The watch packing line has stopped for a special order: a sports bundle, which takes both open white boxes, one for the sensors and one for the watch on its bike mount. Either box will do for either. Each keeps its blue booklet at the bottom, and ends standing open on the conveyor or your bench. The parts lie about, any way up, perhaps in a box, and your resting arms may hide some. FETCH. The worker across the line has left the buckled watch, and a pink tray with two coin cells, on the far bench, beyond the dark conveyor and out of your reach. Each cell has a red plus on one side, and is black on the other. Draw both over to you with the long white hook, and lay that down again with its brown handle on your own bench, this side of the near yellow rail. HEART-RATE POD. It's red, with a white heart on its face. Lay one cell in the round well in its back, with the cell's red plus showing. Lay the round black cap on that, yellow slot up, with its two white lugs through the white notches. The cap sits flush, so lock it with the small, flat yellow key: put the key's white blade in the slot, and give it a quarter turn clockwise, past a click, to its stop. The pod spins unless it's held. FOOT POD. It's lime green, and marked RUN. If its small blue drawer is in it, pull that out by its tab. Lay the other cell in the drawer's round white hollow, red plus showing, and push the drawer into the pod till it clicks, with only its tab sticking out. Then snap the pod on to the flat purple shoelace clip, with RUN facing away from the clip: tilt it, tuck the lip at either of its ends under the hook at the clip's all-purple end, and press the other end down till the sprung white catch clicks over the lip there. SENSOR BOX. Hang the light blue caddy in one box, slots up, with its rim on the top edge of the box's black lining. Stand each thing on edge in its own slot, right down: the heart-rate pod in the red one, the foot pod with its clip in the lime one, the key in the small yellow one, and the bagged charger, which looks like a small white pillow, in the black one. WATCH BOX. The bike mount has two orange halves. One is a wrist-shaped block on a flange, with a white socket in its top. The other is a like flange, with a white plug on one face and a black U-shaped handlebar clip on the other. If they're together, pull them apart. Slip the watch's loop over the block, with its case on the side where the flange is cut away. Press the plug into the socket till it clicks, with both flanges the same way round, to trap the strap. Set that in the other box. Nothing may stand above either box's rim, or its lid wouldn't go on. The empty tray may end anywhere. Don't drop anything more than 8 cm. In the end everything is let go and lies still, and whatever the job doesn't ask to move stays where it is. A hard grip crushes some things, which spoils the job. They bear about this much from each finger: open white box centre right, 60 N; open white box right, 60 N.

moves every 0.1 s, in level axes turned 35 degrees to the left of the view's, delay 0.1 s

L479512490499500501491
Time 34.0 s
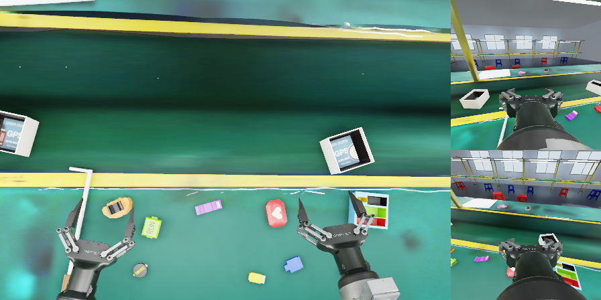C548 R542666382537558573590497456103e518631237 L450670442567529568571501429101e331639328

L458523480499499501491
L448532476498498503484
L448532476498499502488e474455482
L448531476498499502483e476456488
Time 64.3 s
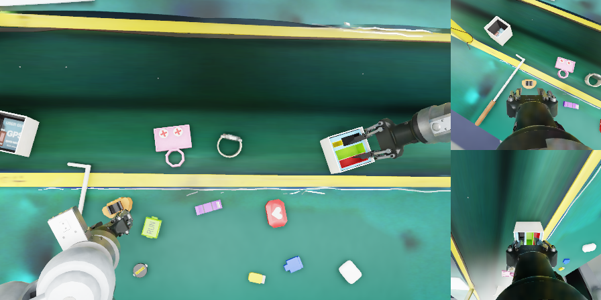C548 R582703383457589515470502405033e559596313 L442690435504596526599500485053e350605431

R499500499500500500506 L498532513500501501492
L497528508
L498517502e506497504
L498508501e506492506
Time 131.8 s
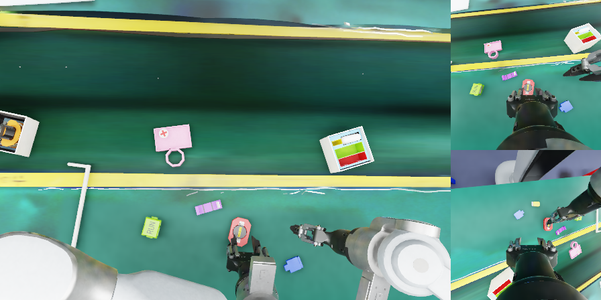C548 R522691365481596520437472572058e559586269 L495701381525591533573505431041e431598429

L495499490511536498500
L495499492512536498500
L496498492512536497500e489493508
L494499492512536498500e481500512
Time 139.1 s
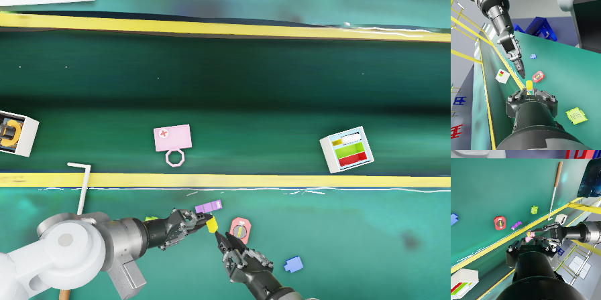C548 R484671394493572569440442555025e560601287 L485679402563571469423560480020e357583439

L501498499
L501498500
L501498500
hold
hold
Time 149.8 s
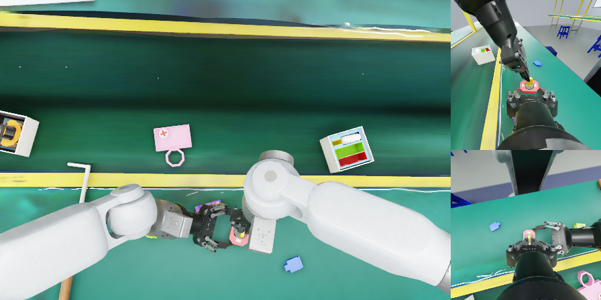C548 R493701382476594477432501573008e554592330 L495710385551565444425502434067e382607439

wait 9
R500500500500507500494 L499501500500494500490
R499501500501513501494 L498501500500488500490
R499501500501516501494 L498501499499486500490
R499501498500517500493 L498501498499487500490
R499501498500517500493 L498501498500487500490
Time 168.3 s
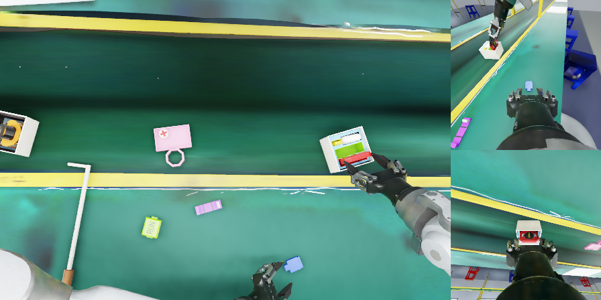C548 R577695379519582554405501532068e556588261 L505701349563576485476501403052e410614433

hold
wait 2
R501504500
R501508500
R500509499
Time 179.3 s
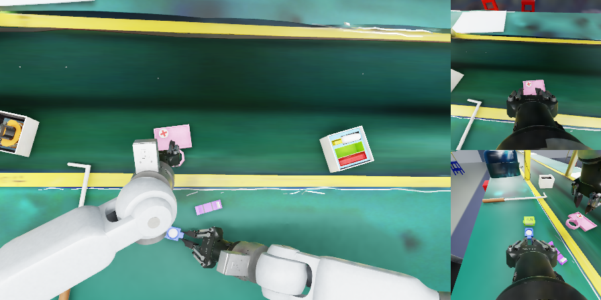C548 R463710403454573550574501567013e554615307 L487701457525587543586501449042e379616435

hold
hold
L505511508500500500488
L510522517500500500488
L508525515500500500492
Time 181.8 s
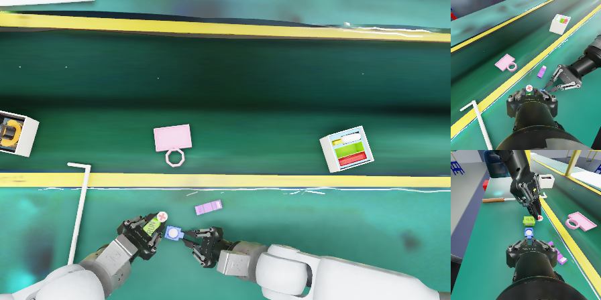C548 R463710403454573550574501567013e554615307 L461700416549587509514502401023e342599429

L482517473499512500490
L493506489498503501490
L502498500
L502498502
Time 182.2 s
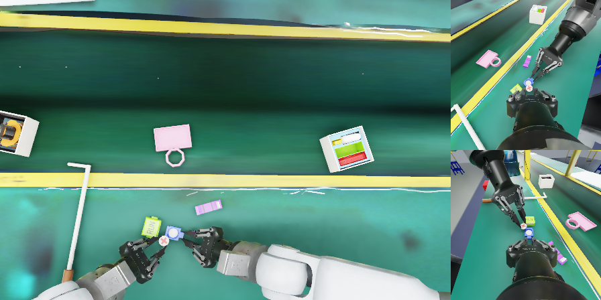C548 R463710403454573550574501567013e554615307 L454705406549587500498501400023e339597428

L502498502
L502499502
L502499501
hold
hold
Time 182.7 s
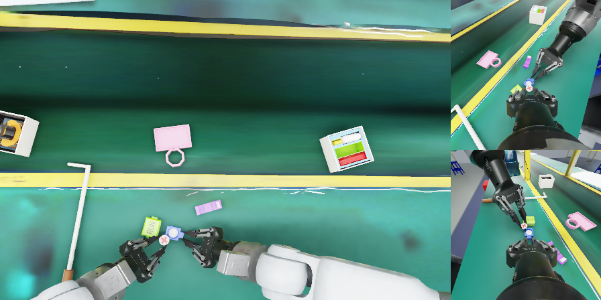C548 R463710403454573550574501567013e554615307 L455705407550587500498501400023e339597428

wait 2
L506501500
L511502500
L508502501
L506502502
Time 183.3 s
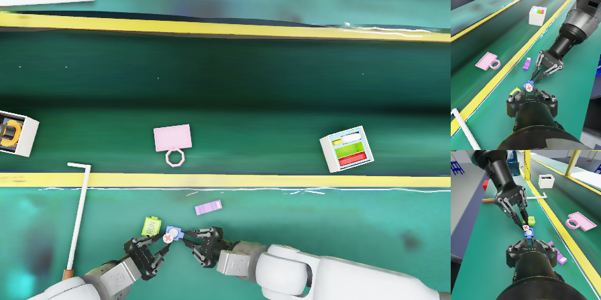C548 R463710403454573550574501567013e554615307 L458705406550587499498501400023e342598429

L507502501e512497508
L508502501e513495509
L504502501
L501504501
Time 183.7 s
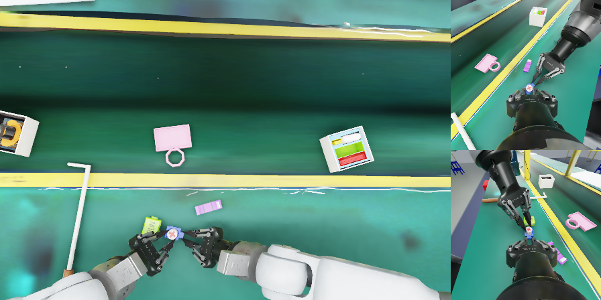C548 R463710403454573550574501567013e554615307 L461706407550587500498501400023e346598432

L500505500
L499505500
L498505499e506493505
L498506499e508492506
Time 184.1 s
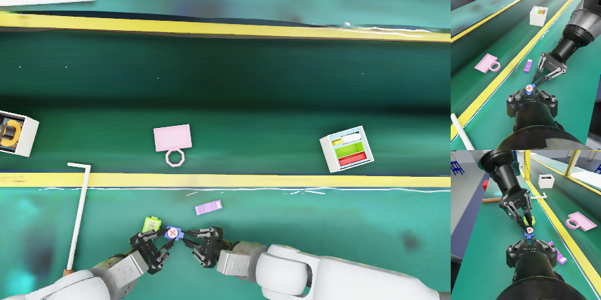C548 R463710403454573550574501567013e554615307 L461707407550587500498501400023e347598432

L499506501
L499505500
L499502500
hold
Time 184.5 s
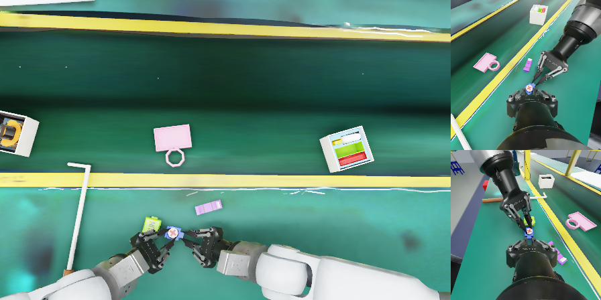C548 R463710403454573550574501567013e554615307 L461708407550587500498501400023e349597434

L499501499
L499502499
L499502499
L499501499
hold
hold
L499501500500500500514
L499500500500500500507
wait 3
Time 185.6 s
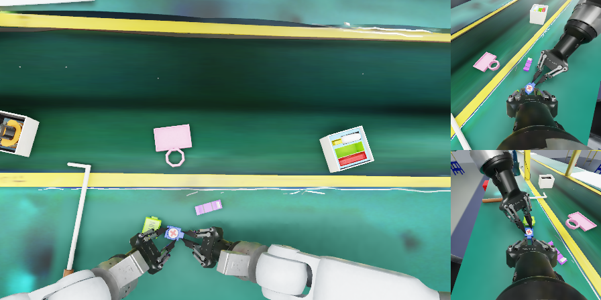C548 R463710403454573550574501567013e554615307 L461709407550587500498501400030e348596433

hold
L495487502501504500500
L490474505501507500500
L488477514501519500512
L486487519500531501512
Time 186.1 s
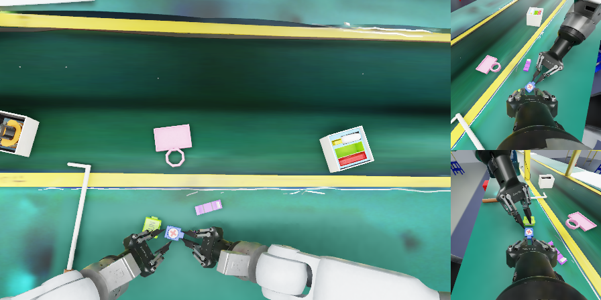C548 R463710403454573550574501567013e554615307 L458703407550587495487501401031e345592432

L482494532502532502521
L483494534502531502515
L482494531502531502521
L484493532502532501514
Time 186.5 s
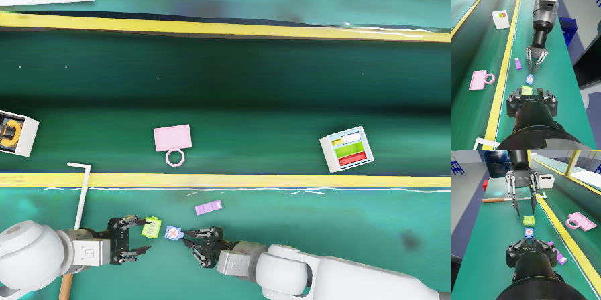C548 R463710403454573550574501567013e554615307 L451699415540588472441501419054e345584433

L491497522501518501509
L499500513501503501500
hold
hold
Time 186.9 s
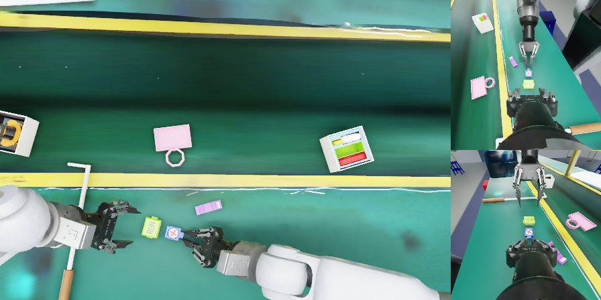C548 R463710403454573550574501567013e554615307 L448697422532588465425501434065e349582436

hold
hold
L505510495500500500488
L509518491500500500488
L507519489500500500492
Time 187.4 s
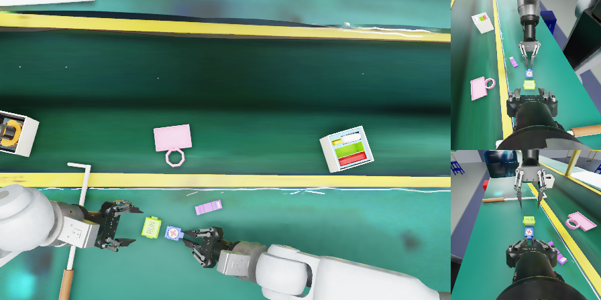C548 R463710403454573550574501567013e554615307 L449700421532588466425502434059e351582436

L505516494
L503514495
L502513496
L501510498
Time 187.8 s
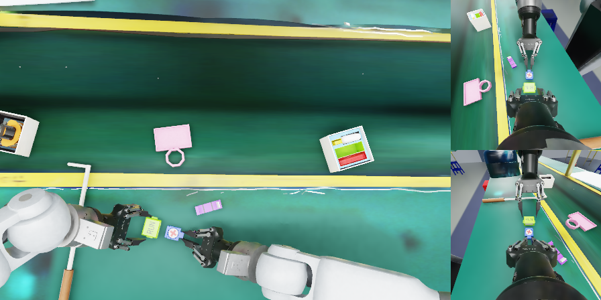C548 R463710403454573550574501567013e554615307 L452706418532588466425502434055e355585438

R499498502498500499490 L501506499
R497496504497500497490 L500503499
R496495504498500497490 L500502499
R494494506499500498490 L500502499500500500460
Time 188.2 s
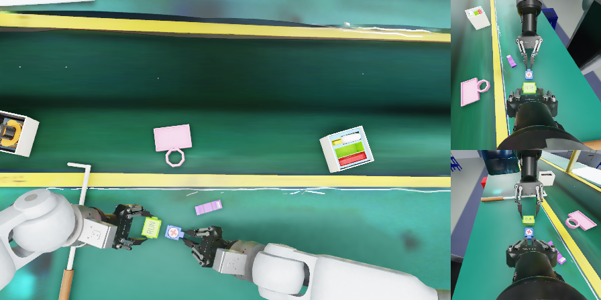C548 R463710404456576548575501567013e554614309 L452708418532588466425502434055e356586438

R493492507498500498490e500491519 L500501500500500500460
R492491507e500488521 L500501500500500500460
R492492504 L500501500500500500460
R492494501 L500501500500500500460
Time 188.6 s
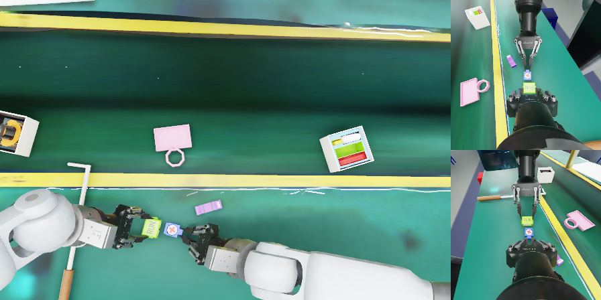C548 R464710405460579546576501566013e554612314 L452708417532588466425502434043e356586438

R491494502 L500501500500500500460
R492493502
R492493502
R494495502
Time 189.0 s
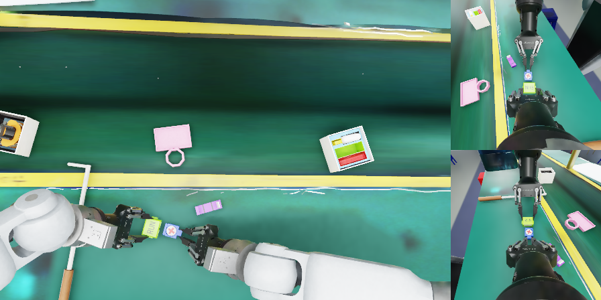C548 R463709405459579546575501566013e554611315 L452708417532588466425502434043e356586438

R496497502
R498498501
hold
hold
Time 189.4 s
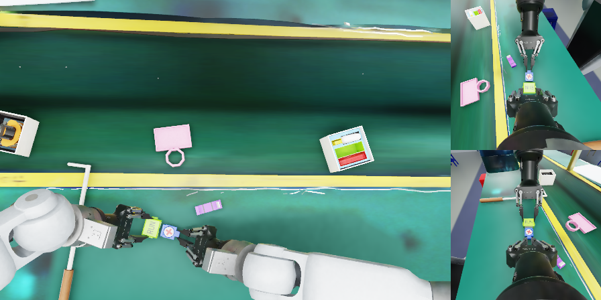C548 R461708406458578546575501566013e554611315 L452708417532588466425502434043e356586438

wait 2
R499500502500500499490
R497500504
R496500504
R498501503e499491513
R498502504e499490516
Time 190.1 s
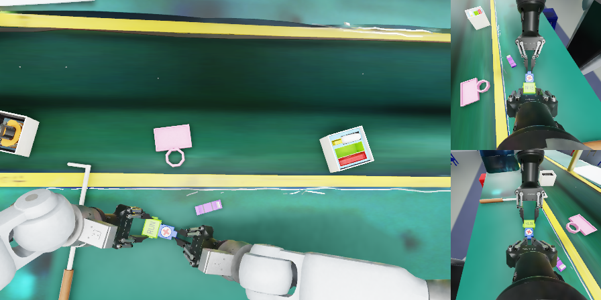C548 R460708407459579546575501566013e553611317 L452708417532588466425502434043e356586438

R496501506
R495501506
R498501504
R499500502e499497505
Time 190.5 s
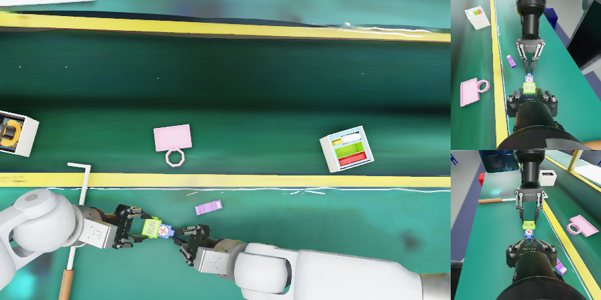C548 R459708408459579546575500566013e553609321 L452708417532588466425502434043e356586438

Re500497504
hold
hold
hold
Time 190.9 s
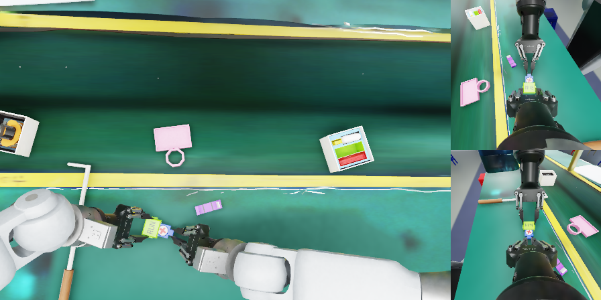C548 R459708408459579546575501566013e553609322 L452708417532588466425502434043e356586438

R496500505
R493500508499500499490
R495500507
R496500505500500500514
R496500505500500500505e497492513
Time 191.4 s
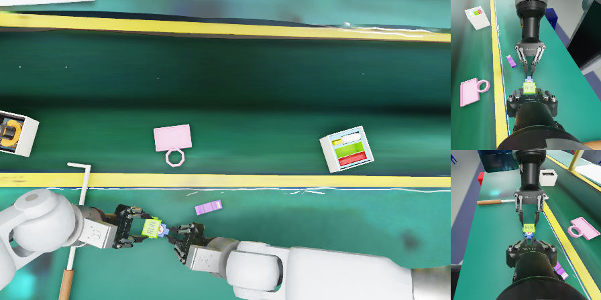C548 R457708411459579545575500566014e551609325 L452708417532588466425502434043e356586438

R495500506e496491516
R497502505
R499503502
R498502502
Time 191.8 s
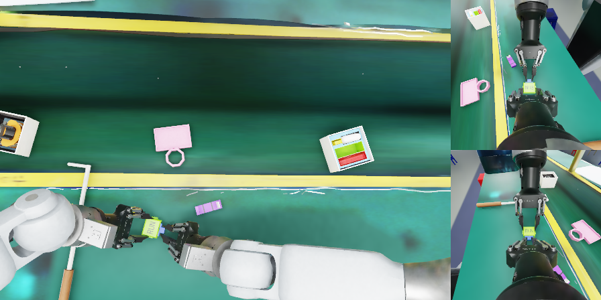C548 R455708413459579546575500566018e550607330 L452708417532588466425502434043e356586438

R497502504e497495510
R498502503e497493511
R499500502
R499499502
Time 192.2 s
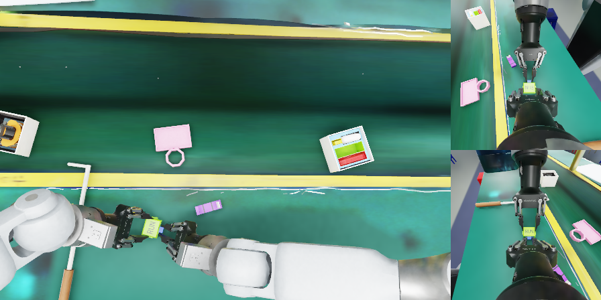C548 R454709414460580545575501566018e549606332 L452708417532588466425502434043e356586438

R499499502
R499499502
R499499502
R499499502
R499499502
R499499502
R499499502
R499499501
R499499501
R499499502
R499499501
R505492495501500500506
R510484488501500500506
R520480482501508501511
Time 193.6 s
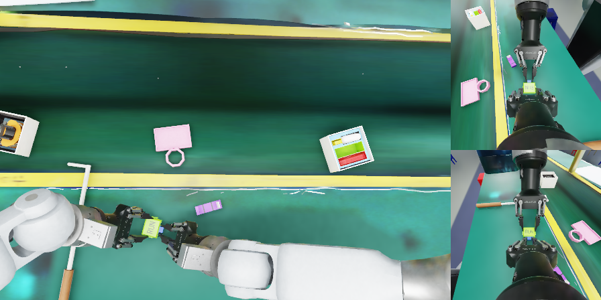C548 R455706413459579546575500566021e551605330 L452708418532588466425502434043e356586438

R527480478501517501508
R529483473502523502517 L512484496500510498490
R529484471503527503514 L523467492501520495490
R530487468503529504521 L542469492502530490490
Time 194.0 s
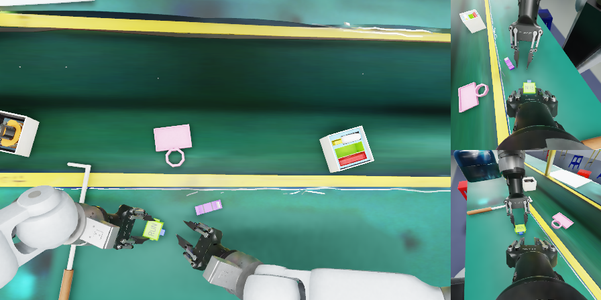C548 R468698407474576559590498543036e556605315 L454705416530588462419502442043e360586439

R529487469503528503515 L549483491502536489490
R529488469503528503521 L550494491503538489490e562513509
R529487471503528503514 L550498494503538489490e562517503
R515494481501516503509 L549507491502538489490
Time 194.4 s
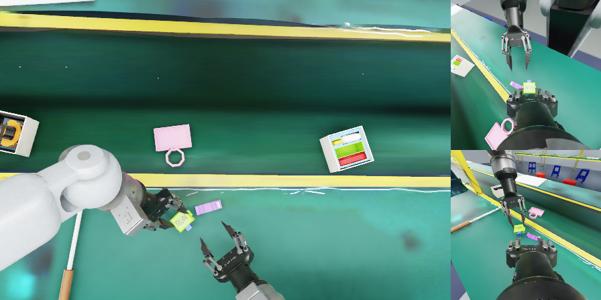C548 R483692396500571570600499501060e557611299 L473698410519585451402518493043e381587443

R500499492499503502500e498506489 L551513493503537489490
R500501497e499503494 L530509499502520494490
R501501497 L510502504501503499490e509507497
R500501498 L499500507
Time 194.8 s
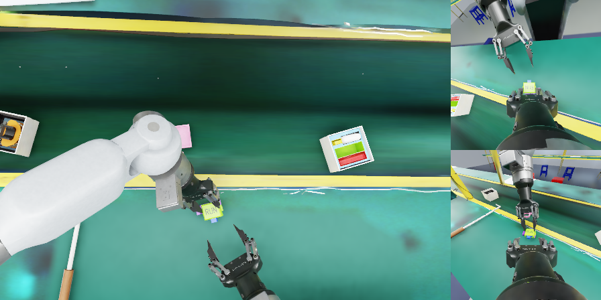C548 R485691393504571570600502492066e556614295 L488702406508585447410529533043e403593441

R500501498
R500501498 L501498501
R500501498 L501498501
hold
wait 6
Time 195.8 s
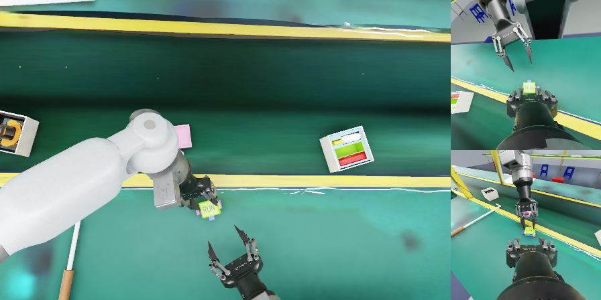C548 R485691392504571570600502492066e556613295 L488702407508585448410529532043e402594441

L500503499
L500506498500498500490
L500511498
L498513498
L499511499
L499507500
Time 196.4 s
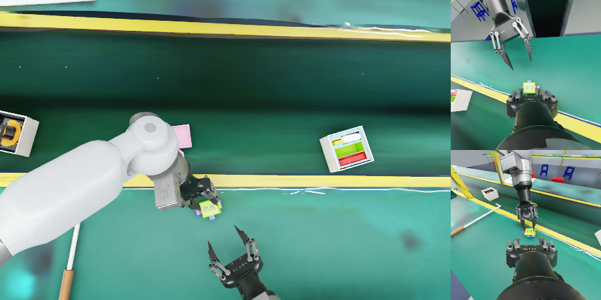C548 R485691392504572570600502492066e556613295 L488705407510585448409529530043e402595441

L499505501499501501490e501509498
L498504502e501509498
L500503501
L497502502501500501490
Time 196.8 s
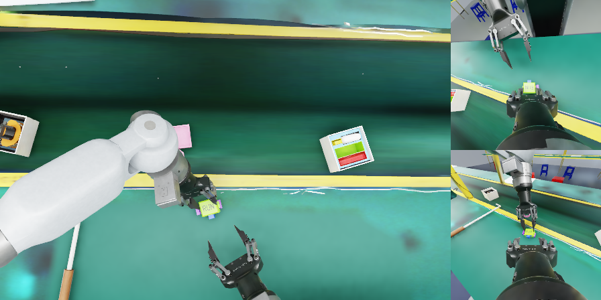C548 R485691392504572570600502492066e556613295 L488706408509585447409528530043e403598440

L494502501
L492501501
L493501502
L496501501
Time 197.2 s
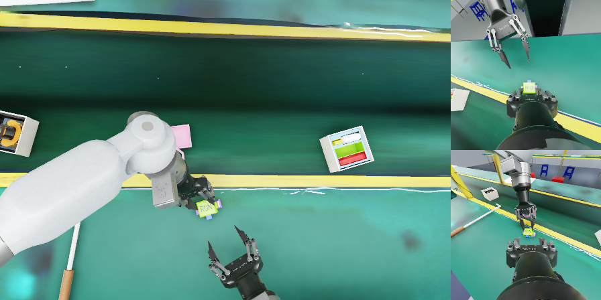C548 R485691392504572570600502492066e556613295 L487706408508585448409528530043e402597440

L498501500e499505499
L498501500e499505499
L499501499
hold
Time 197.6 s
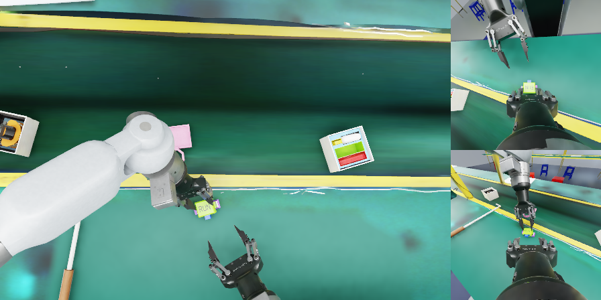C548 R485691392504572570600502492066e556613295 L486706409508585448409527531043e401598440

hold
L500503500502500508490
L500504500504499516490
L503505500506500516490
